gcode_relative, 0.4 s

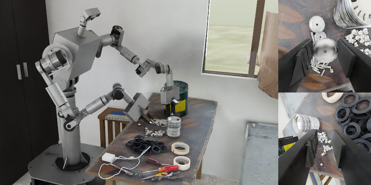R 458 -123 162, 45 45 -77, -31 -72 -61, 24. L 527 128 110, 8 -7 -99, -38 -93 3, 40. Camera 959 -1682 928, -32 88 -34, 94 34 0

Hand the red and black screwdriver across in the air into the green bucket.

T1 G91 G1 X50.4 Y-97.0 Z-8.3 A-13.5 B3.6 C3.9 S23.5
T2 G91 G1 X43.7 Y1.6 Z-39.6 A-0.4 B-4.5 C-15.9 S29.7
